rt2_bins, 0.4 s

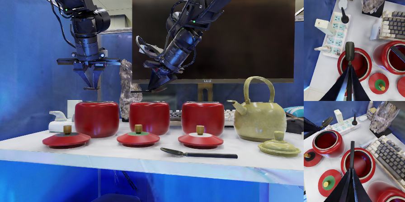R 546 0 142, 46 54 -70, 76 -65 0, 9. L 541 173 144, 50 2 -86, 6 -100 1, 9. Camera -37 -8 116, 100 1 -3, 1 -100 1

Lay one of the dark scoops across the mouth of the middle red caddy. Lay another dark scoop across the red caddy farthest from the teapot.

0 143 123 108 127 128 114 255 136 118 109 128 128 128 255
